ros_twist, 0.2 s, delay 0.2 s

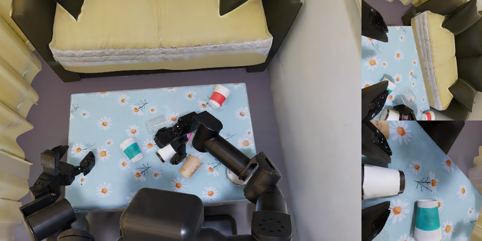R 373 34 24, -30 46 -84, 83 55 0, 82. L 373 321 234, 77 -25 -59, -31 -95 1, 82. Camera 73 -36 1298, 33 -1 -94, -7 -100 -1

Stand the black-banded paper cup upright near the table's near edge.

right_twist: {linear: {x: 0.002, y: -0.007, z: -0.010}, angular: {x: -0.03, y: 0.00, z: 0.03}}
right_gripper: {position: 0.075}
left_twist: {linear: {x: 0.000, y: 0.000, z: 0.000}, angular: {x: 0.00, y: 0.00, z: 0.00}}
left_gripper: {position: 0.082}
